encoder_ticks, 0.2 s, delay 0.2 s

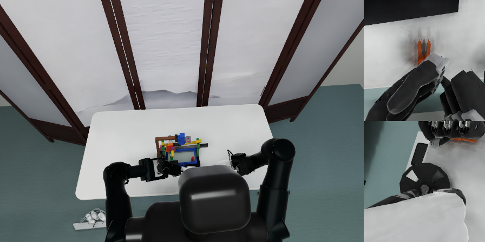R joints 111 -21 -66 107 -31 -15 4, 295 -159 49, -52 29 -81, 84 34 -42, 19, tips -18 142 184, -14 179 188, -25 143 149, -46 148 144, -68 151 138. L joints -70 11 9 -79 127 3 -18, 286 -40 11, -27 -2 -96, -8 -100 4, 14, tips 45 121 189, 46 178 194, 49 130 149, 69 134 140, 89 138 129. Camera -104 41 1182, 57 -2 -82, -4 -100 -1
3307,1814,1296,3262,1691,1877,2093,19,-18,142,184,-14,179,188,-25,143,149,-46,148,144,-68,151,138,1253,2178,2148,1151,3496,2082,1841,14,45,121,189,46,178,194,49,130,149,69,134,140,89,138,129

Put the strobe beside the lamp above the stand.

3284,1826,1299,3263,1688,1854,2085,25,-18,143,184,-14,178,188,-25,143,149,-46,148,144,-68,151,138,1257,2174,2151,1158,3500,2087,1841,0,45,121,189,46,178,194,49,130,148,69,134,140,89,138,129
